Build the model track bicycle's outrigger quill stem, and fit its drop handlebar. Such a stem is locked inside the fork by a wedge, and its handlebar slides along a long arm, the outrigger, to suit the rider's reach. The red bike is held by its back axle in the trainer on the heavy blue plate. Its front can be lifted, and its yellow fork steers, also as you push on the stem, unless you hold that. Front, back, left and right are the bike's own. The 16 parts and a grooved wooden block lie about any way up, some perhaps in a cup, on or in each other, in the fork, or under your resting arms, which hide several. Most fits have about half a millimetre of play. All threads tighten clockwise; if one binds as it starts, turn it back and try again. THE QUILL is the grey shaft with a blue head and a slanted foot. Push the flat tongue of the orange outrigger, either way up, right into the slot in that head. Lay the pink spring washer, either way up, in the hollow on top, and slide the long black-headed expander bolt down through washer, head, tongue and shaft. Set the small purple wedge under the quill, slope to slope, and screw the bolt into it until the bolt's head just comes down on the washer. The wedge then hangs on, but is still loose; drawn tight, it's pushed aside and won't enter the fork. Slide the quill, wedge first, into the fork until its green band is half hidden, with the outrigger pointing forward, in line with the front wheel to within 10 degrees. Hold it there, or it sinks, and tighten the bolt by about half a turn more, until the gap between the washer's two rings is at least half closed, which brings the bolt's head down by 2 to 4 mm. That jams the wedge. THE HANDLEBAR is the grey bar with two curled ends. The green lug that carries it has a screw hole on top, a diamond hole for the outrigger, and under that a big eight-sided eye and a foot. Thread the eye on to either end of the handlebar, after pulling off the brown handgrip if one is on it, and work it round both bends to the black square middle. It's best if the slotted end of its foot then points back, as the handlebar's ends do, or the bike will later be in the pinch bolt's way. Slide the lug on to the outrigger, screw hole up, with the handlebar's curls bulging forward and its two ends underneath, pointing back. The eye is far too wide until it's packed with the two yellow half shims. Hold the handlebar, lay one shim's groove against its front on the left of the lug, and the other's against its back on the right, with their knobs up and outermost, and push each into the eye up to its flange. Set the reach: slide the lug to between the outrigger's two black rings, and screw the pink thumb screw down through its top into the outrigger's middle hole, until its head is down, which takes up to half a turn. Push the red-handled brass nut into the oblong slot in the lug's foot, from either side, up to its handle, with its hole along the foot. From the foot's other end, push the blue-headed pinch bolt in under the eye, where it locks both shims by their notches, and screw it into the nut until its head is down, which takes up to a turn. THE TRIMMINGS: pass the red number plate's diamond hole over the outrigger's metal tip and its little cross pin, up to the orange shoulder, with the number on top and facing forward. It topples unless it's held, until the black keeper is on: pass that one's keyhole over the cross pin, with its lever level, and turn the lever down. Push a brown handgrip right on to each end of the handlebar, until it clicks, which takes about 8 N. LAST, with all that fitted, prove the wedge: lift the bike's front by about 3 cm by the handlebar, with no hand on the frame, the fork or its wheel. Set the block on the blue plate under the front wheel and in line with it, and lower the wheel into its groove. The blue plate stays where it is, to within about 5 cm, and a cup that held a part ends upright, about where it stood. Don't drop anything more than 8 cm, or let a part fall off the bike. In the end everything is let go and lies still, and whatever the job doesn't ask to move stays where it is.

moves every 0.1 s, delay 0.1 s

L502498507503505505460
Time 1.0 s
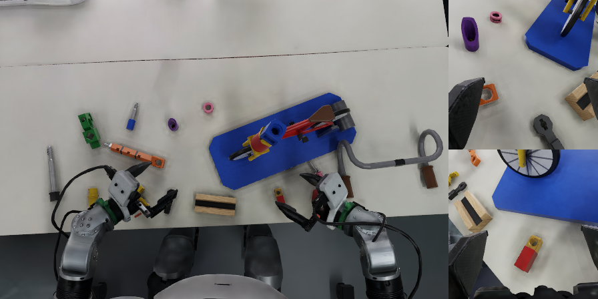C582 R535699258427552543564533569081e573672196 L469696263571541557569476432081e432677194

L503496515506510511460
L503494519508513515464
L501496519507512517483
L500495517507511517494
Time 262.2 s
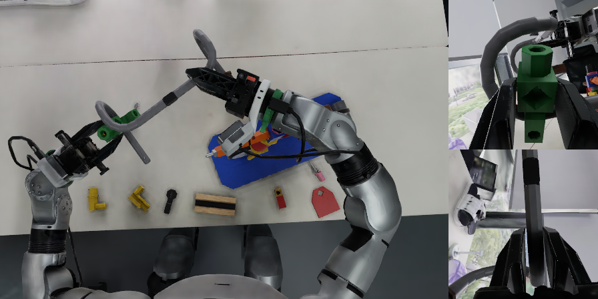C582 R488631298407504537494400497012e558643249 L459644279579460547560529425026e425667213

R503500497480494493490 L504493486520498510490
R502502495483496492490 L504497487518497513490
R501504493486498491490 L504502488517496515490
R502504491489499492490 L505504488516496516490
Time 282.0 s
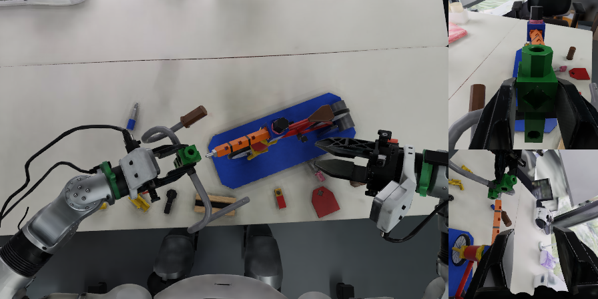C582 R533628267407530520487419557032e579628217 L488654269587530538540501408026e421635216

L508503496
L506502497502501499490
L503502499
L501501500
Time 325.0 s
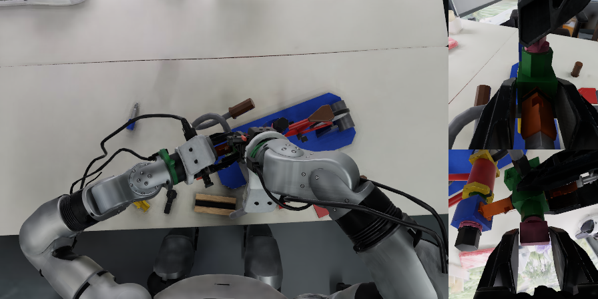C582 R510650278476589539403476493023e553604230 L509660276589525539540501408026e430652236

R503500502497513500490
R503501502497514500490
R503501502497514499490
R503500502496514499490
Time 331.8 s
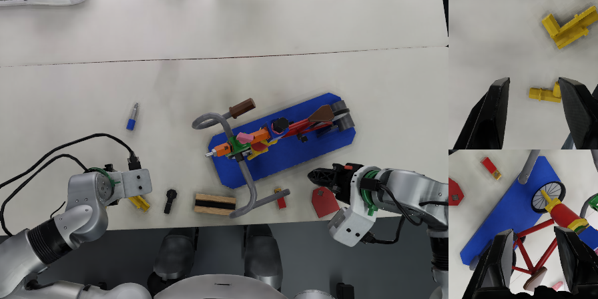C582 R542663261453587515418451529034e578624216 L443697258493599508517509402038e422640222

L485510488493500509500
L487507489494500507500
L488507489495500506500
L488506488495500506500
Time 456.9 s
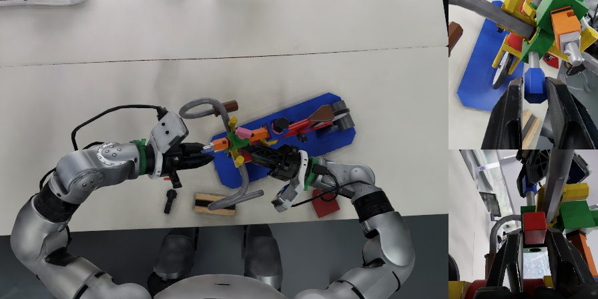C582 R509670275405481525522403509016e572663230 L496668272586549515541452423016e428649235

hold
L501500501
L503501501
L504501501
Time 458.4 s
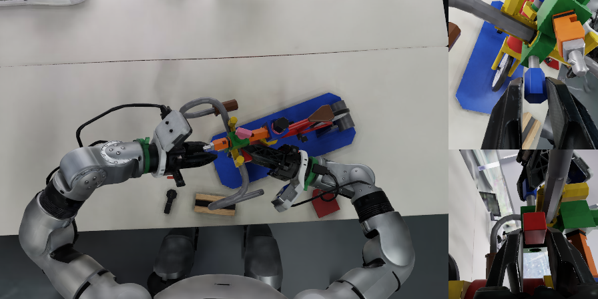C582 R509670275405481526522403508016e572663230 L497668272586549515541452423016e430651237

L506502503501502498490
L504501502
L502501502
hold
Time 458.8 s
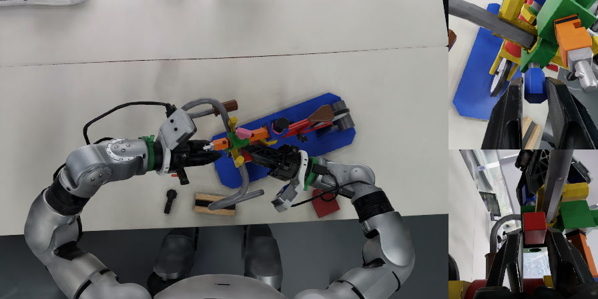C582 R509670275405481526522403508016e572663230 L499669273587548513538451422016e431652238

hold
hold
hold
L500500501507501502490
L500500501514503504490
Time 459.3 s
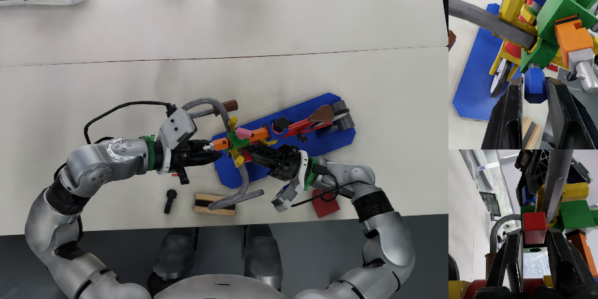C582 R509670275405481526522403508016e572663230 L499669273587547513538452421016e431653238

L501500500519504506490
L500500500521504507490
L500500500521505506490
L501500500521505506490
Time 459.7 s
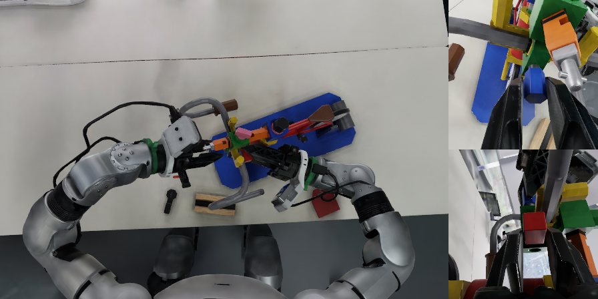C582 R509670275405480526522403508016e572663230 L499669274584550520537472411016e430653237

L501500500521505506490
L501500500521505506490
L501500500521505506490
L502500499521505506490
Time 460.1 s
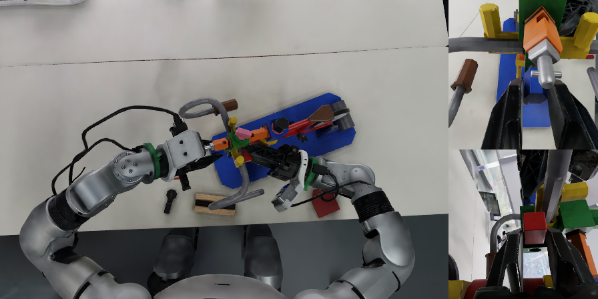C582 R509670275405480526522403508016e572663230 L499669274582550527533497406016e429653235

L502500499521505507490
L502500499521506506490
L502501499521506506490
L502501499521506506490
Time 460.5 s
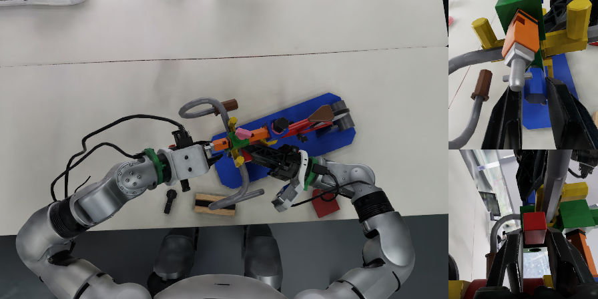C582 R509670275405480526522403508016e572663230 L499669274580549535527523406016e428653234

L503501498521506507490
L503501498520506507490
L502501498520506506490
L502502498520506506490
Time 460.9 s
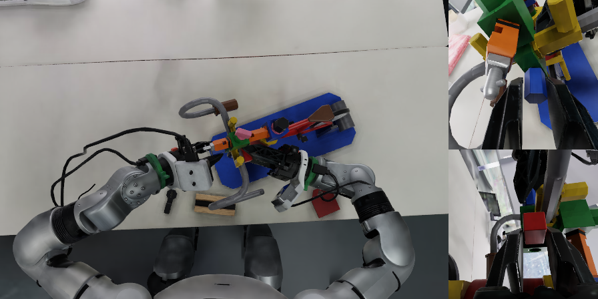C582 R509670275405480526522403508016e572663230 L500669275578546542518547414016e427653232

L502502498521506506490
L502502498521506507490
L501502498521506507490
L501502497520505507490
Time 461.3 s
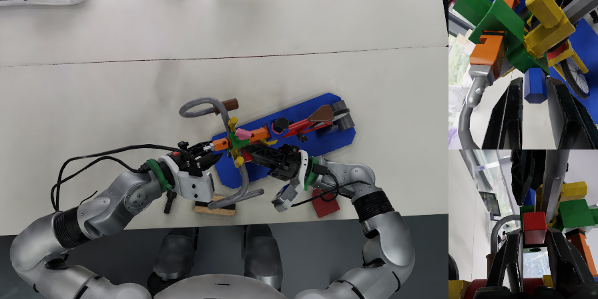C582 R509670275405480526522403508016e572663230 L500669275578540548509569428016e426653230

L501502497520505506490
L502503498520505507490
L503503498520506507490
L502503498520506507490
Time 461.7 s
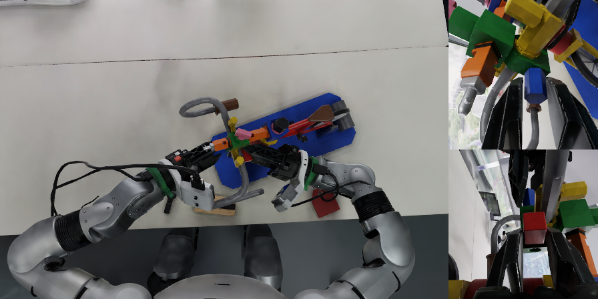C582 R509670275405481526522403508016e572663230 L500669276578534553499585447016e425653228

L501503497520506507490
L500503496520506506490
L500504497520506507490
L501504497519505507490
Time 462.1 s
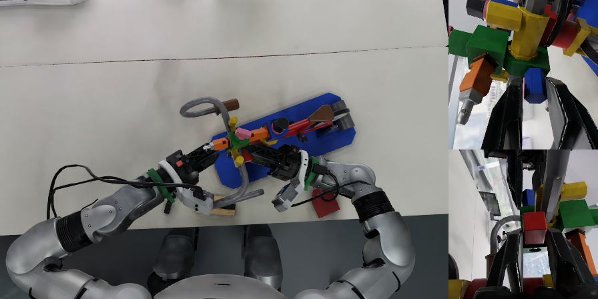C582 R509670275405481526522403508016e572663230 L500668276579526556490595470016e425653228

L502504498519505507490
L501504498519505507490
L501505497519505507490
L499504497519505507490
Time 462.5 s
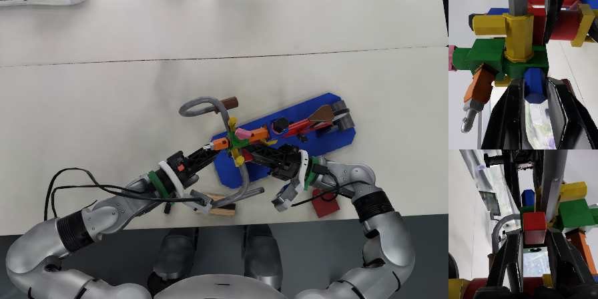C582 R509670275405481526522403508016e572663230 L500668276580518557481598495016e425654227

L498504496519505507490
L500500500500500500490
L500500500500500500490
hold
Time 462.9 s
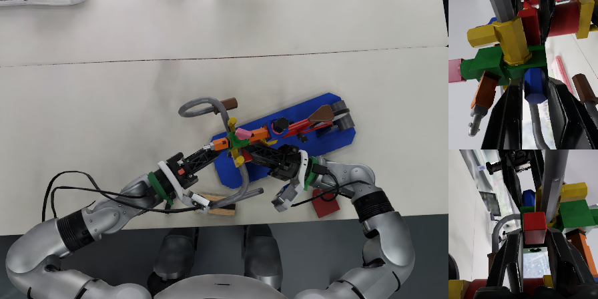C582 R509670275405481526522403508016e572663230 L500668276582514556476597511016e424654227

L500501498
hold
hold
hold
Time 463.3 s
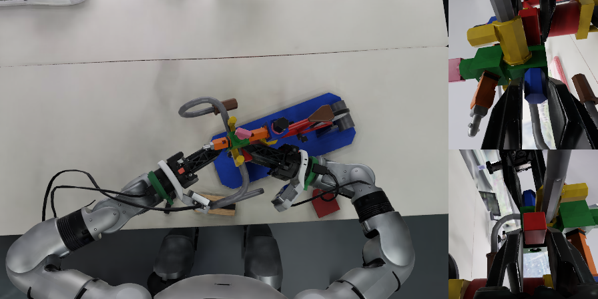C582 R509670275405481526522403508016e572663230 L500668276582514556476597510016e425654227

L500501498504501501490
L501501498507502502490
L501501498510502502490
L500501498510503503490
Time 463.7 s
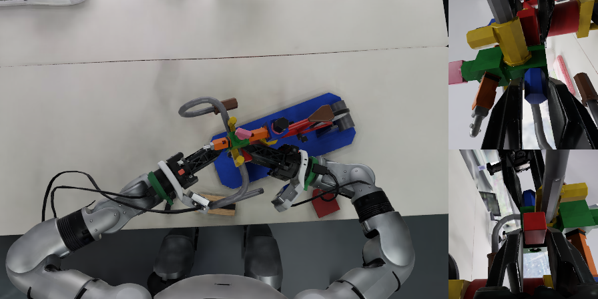C582 R509670275405481526522403508016e572663230 L500668276582512556475595516016e425654227

L500500500500500500490
L500500500500500500490
hold
hold
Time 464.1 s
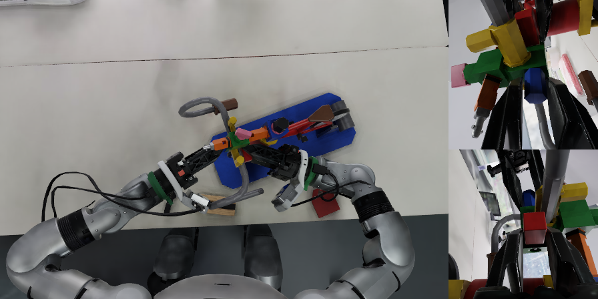C582 R509670275405481526522403508016e572663230 L500668276583511555474594521016e425654227

hold
L499500499
L498500499
L497499499
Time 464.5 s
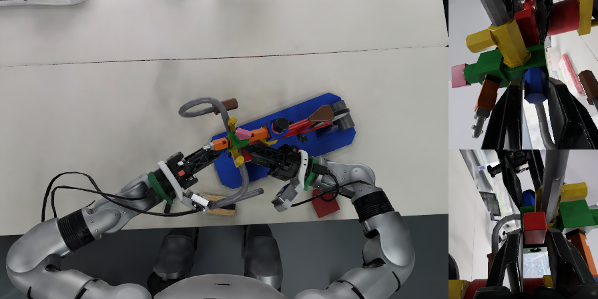C582 R509670275405481526522403508016e572663230 L500668276583510555474594521016e425654227

L500500500
hold
hold
hold
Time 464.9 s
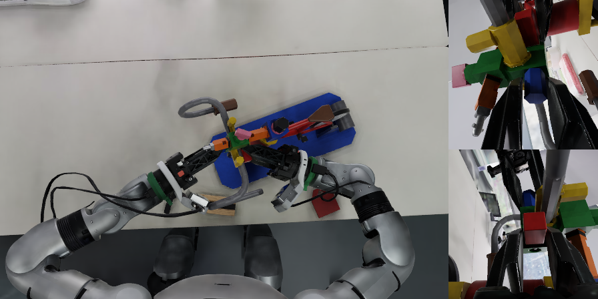C582 R509670275405481525522403508016e572663230 L500667276583510555474594521016e424654227

hold
L500500500500500500514
L500500500500500500508
hold
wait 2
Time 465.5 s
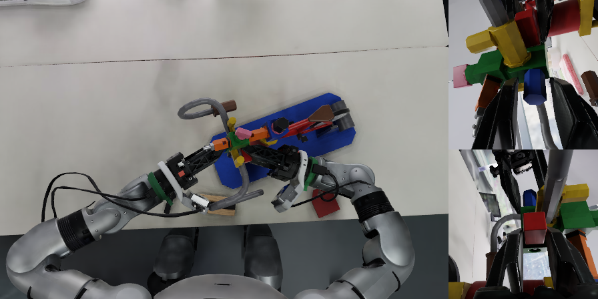C582 R509670275405481525522403509016e572663230 L500667276583510555474594521023e424654227

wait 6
L499500500493498498500
L498500499486497496500
L498498499481496493500
L498497500481495492500
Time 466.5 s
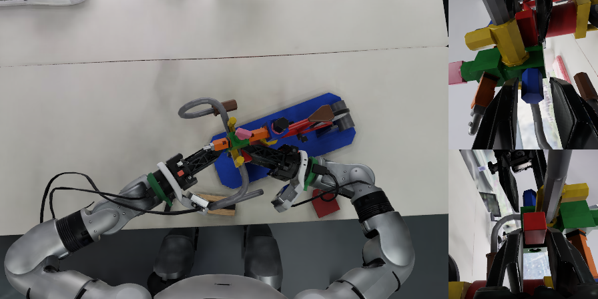C582 R509670275405481525522403509016e572663230 L500668275582514556476596512023e424653226

L500498500480495492500
L500498501480495493500
L500499501480495493500
L500498501480495493500
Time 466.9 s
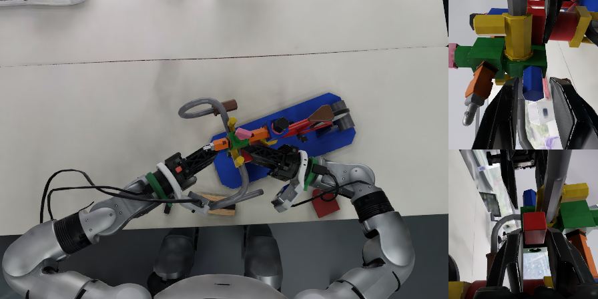C582 R509670275405481525522403509016e572663230 L499668275580521556483598487023e424652226

L500498501480495493500
L501498500480495493500
L501498500480495492500
L501498500480495492500
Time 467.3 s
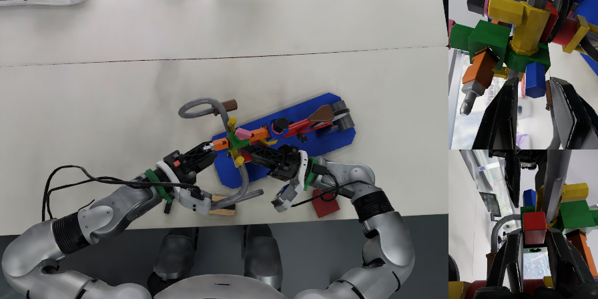C582 R509670275405481525522403509016e572663230 L499668276578529556492593463023e424652227

L500498501480495493500
L501498501481495493500
L501498500480495493500e503505504
L501499500480495493500
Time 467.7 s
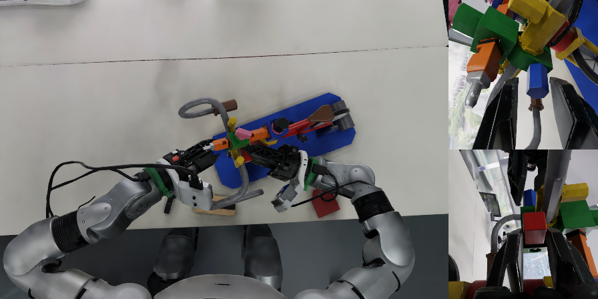C582 R509670275405481525522403509016e572663230 L499668276577536553502581442023e425652228

L500498501480495493500
L499499501480495493500
L499498502480494493500
L499499502480494493500
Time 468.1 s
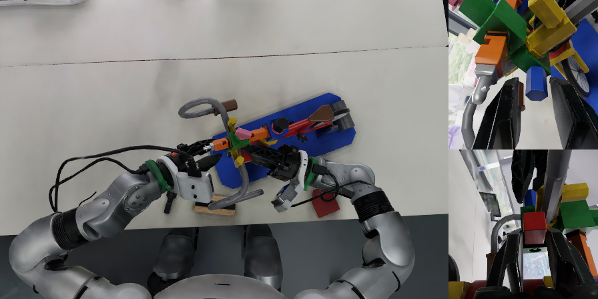C582 R509670275405481525522403509016e572663230 L499668275577542548512564424023e426653230

L500499502480495493500
L500499501480495493500
L501499502480495493500
L501499501480494493500
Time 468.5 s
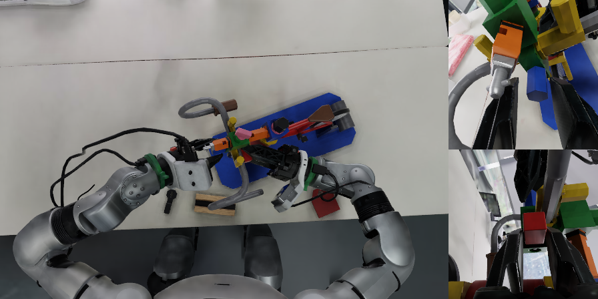C582 R509670275405481525522403509016e572663230 L500668275578547541522540411023e427653232

L501499502487496496500
L500498502494498498500
L500498502
L500498501
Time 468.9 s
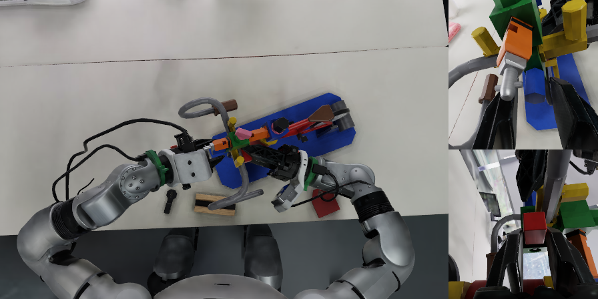C582 R509670275405481525522403509016e572663230 L500669275579549537526529408023e428653234

L500497502
L500497502
L500498502
hold
hold
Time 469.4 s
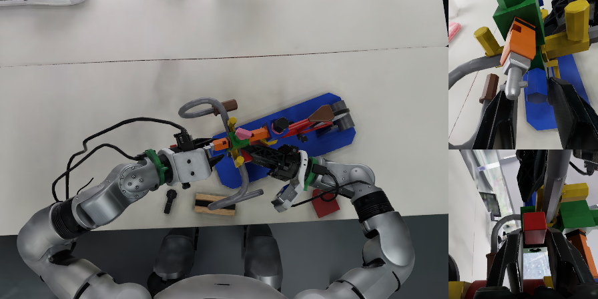C582 R509670275405481525522403509016e572663230 L500668275579549537526529408023e428653234

hold
L500499500500500500477
L500499500500500500477
L500499501500499500487
L500499501501499500487
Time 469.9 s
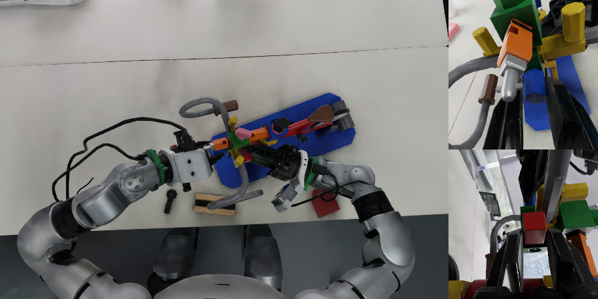C582 R509670275405481526522403508016e572663230 L500668275579549536525528407015e428653234

L500499501501499500487
hold
hold
hold
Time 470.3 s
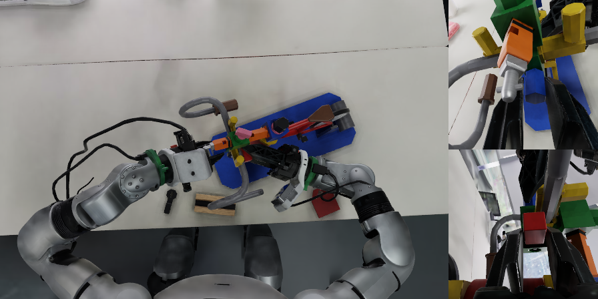C582 R509670275405480526522403508016e572663230 L500668275579549537526528407015e428653234

hold
L499500501504501501490
L500500501509502502490
L500499501512503504490
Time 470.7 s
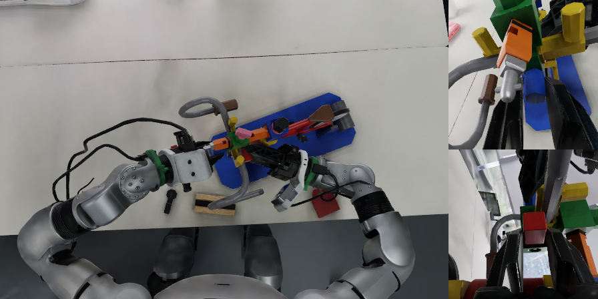C582 R509670275405480526522403508016e572663230 L500668275579549538525530408015e428653234

L500499500513503504490
L500500500513503504490
L500500500500500500490
L500500500500500500490
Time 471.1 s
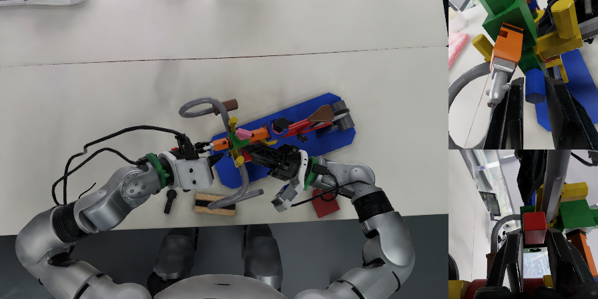C582 R509670275405481526522403508016e572663230 L500668275579547541521542412014e428654233

hold
hold
hold
hold
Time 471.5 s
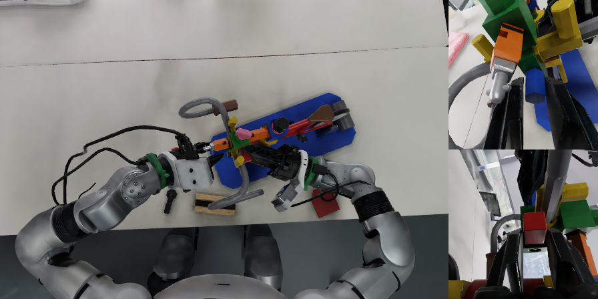C582 R509670275405481525522403508016e572663230 L500668275579547540521541411014e428654233

L500500500501500500514
L500500500500500500508
hold
L500503498
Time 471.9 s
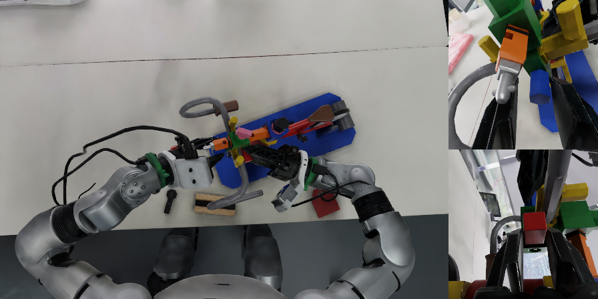C582 R509670275405481525522403509016e572663230 L500668275578545542523543412023e428654233

L500502498
L501502498
L500502498
L500502499
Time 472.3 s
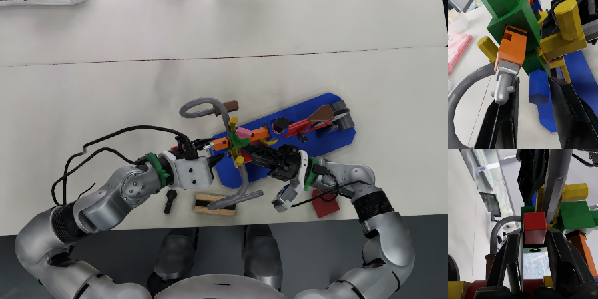C582 R509670275405481525522403509016e572663230 L500668275579546542522542412022e428654233

hold
hold
hold
R500500500500500500514
R500500500500500500508
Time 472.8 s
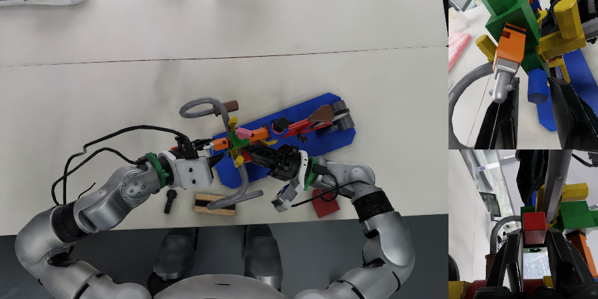C582 R509670275405481525522403509017e572663230 L500668275578546541522542412022e428654233

R500500500500500500505
hold
hold
hold
